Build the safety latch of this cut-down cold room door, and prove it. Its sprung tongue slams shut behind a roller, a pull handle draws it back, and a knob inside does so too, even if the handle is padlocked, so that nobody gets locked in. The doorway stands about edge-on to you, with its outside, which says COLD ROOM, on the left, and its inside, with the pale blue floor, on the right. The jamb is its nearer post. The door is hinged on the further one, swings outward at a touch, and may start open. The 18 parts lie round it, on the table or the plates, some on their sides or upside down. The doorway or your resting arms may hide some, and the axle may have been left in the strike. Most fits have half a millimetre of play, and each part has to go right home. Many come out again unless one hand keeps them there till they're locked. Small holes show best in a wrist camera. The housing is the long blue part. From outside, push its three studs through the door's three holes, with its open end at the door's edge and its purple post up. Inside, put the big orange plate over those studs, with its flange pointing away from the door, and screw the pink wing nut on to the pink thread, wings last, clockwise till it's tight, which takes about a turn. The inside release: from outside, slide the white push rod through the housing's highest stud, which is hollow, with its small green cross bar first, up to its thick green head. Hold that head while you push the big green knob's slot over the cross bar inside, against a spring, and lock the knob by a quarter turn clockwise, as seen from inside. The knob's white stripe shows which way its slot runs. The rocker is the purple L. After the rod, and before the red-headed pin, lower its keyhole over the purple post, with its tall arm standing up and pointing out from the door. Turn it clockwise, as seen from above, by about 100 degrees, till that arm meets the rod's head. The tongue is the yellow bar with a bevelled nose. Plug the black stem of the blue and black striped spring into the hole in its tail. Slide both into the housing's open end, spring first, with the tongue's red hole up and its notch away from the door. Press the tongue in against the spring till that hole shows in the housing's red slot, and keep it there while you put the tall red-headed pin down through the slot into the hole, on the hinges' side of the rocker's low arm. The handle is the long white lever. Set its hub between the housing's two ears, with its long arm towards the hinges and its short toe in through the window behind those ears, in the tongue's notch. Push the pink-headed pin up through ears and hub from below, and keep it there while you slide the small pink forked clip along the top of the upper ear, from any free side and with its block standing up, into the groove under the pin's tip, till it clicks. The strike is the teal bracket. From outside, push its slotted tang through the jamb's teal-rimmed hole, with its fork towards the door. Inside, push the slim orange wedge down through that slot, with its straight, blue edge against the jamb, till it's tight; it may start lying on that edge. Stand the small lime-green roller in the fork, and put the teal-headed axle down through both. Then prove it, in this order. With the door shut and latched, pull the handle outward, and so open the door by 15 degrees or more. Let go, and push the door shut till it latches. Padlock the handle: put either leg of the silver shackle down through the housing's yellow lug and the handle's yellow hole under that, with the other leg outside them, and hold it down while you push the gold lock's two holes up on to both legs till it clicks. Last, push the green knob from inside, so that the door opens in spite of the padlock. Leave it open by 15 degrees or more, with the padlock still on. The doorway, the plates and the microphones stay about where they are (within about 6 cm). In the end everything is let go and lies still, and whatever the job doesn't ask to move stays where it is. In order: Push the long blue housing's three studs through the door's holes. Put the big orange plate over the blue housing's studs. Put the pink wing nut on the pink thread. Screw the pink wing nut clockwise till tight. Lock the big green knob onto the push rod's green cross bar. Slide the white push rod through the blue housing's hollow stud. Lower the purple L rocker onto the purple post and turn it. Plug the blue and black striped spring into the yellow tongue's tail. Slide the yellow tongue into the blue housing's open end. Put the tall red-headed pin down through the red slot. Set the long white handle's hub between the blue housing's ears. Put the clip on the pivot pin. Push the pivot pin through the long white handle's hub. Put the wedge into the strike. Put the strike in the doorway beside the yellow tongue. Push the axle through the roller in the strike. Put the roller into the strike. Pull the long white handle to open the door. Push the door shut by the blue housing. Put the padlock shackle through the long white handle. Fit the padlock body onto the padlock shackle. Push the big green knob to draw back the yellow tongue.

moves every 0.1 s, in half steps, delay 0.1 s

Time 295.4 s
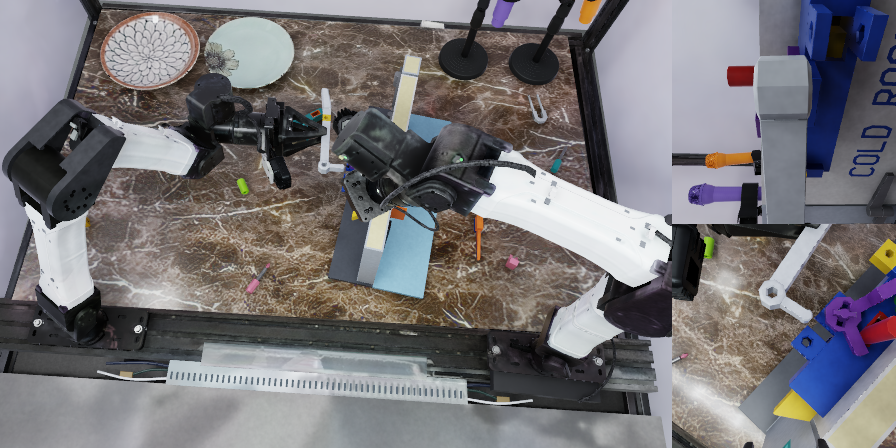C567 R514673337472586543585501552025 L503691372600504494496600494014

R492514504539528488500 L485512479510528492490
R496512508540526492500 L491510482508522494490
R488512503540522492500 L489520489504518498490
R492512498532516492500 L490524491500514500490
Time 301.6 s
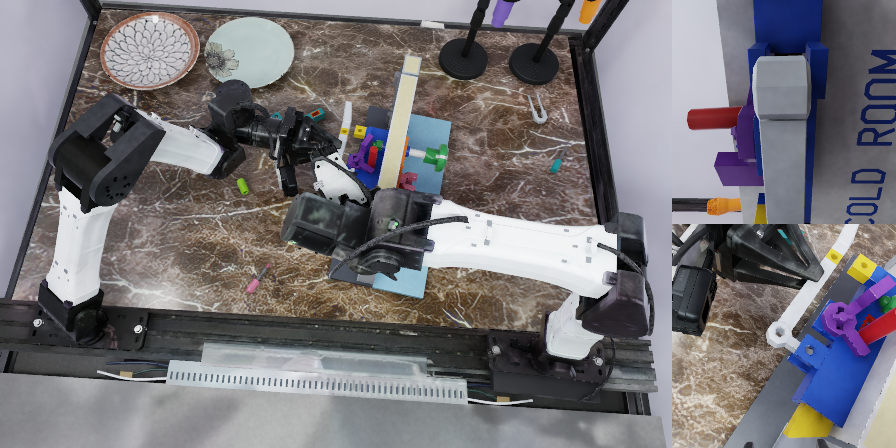C567 R510677335488572568591481537025 L511695369597499478501600499013

L506504502
L502504502
L502502502
L502502502
L502502502
hold
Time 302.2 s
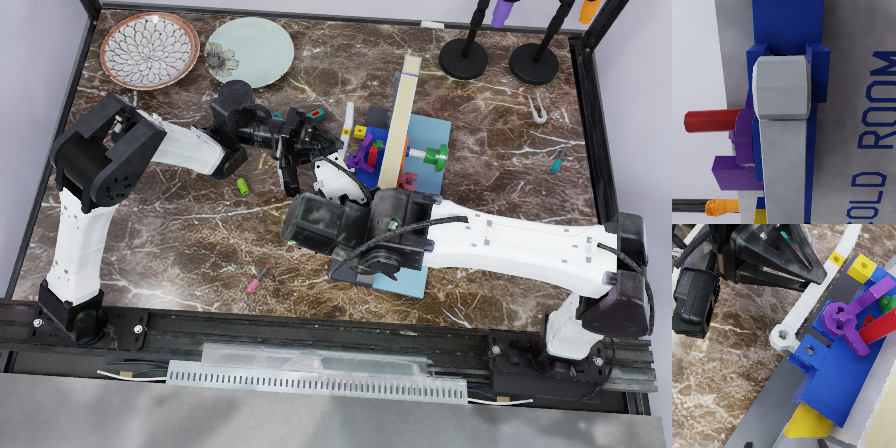C567 R510677335488572568591481537025 L511696369598499478501600498013

hold
hold
hold
hold
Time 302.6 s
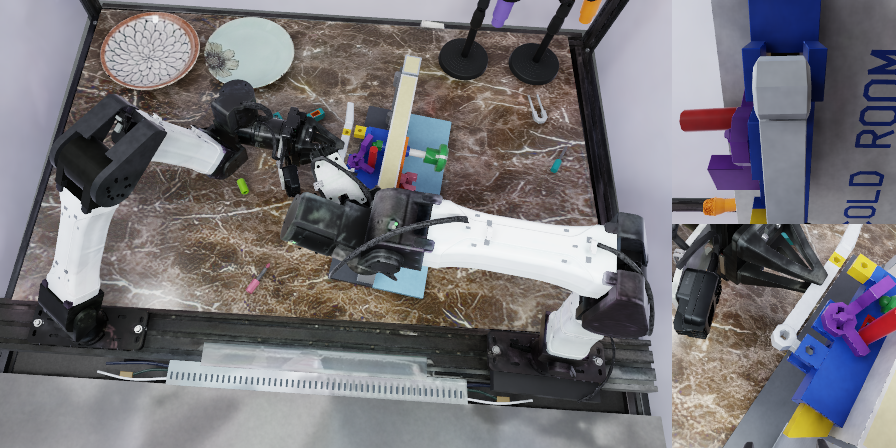C567 R510677335488572568591481537025 L511696369598500478500600498013

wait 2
L502498500
L506498500
L508498500
L508502500
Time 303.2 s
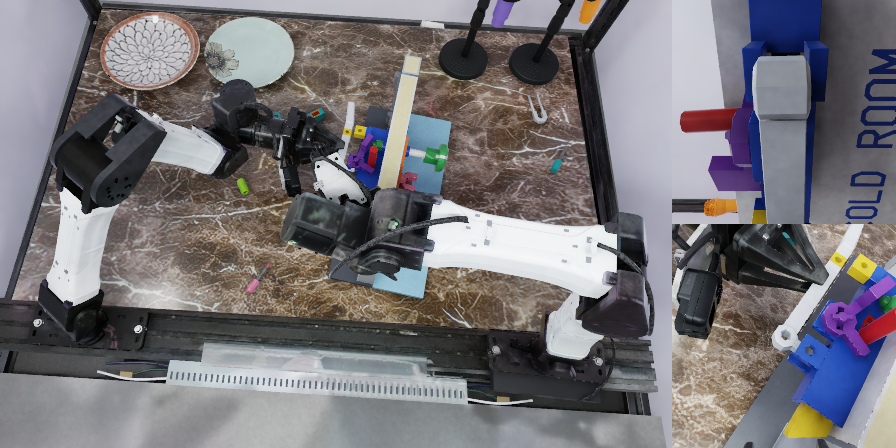C567 R510677335488572568591481537025 L512696369598499478500600499013

L508504500
L508504500
L510504500
L512506499
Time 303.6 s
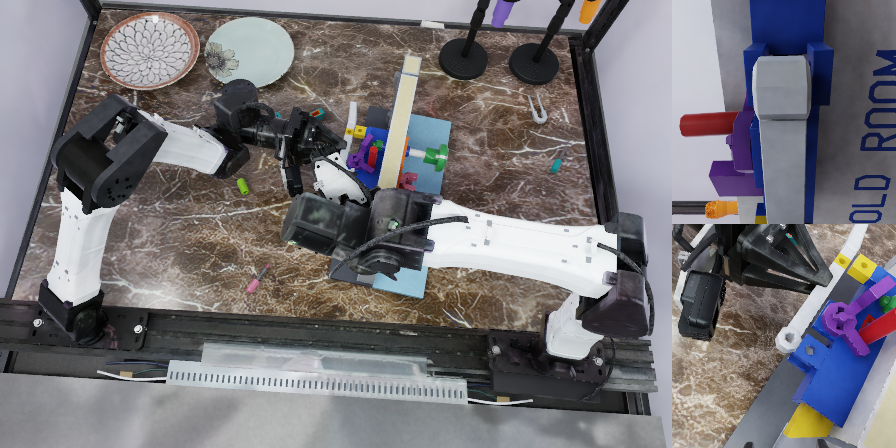C567 R510677335488572568591481537025 L513695369597499478500600499013

L512504497
L514502497
L512502497
L512502497
L512502497
L512502497
L512502497
L512502497
